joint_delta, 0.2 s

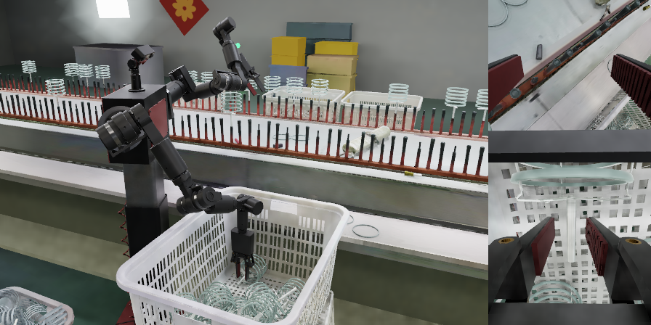R joints -56 88 55 -58 31 73 -18, 384 -130 -193, 0 0 -100, 92 -39 0, 34. L joints -30 102 -124 -112 105 142 36, 413 438 500, 58 0 -82, 50 -78 36, 86. Camera 551 -1715 915, -9 93 -34, 99 10 0

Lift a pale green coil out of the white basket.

R499503501506499494500502
